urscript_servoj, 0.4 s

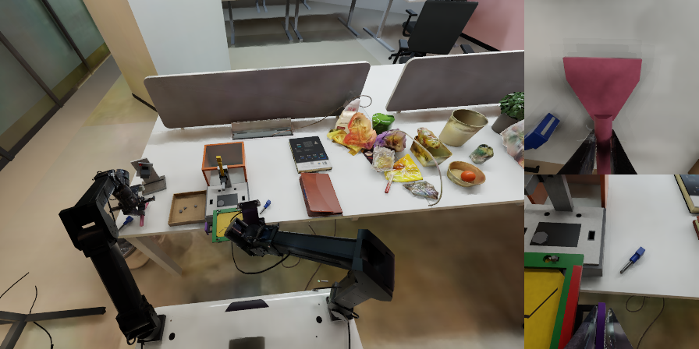R joints 61 88 59 -28 42 45, 279 -43 133, 77 2 -64, 3 -100 1, 6. L joints 19 130 109 -67 0 6, 420 445 27, -1 0 -100, 22 -97 0, 14. Camera -89 -68 831, 64 -3 -77, -9 -100 -3
servoj([1.0652, 1.5389, 1.0307, -0.4970, 0.7355, 0.7934]) # right
rq_move(238) # right
servoj([0.3250, 2.2624, 1.9022, -1.1775, 0.0016, 0.1000]) # left
rq_move(216) # left

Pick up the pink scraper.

rq_move(255) # right
servoj([0.3248, 2.2705, 1.8686, -1.1236, 0.0043, 0.1055]) # left
rq_move(255) # left
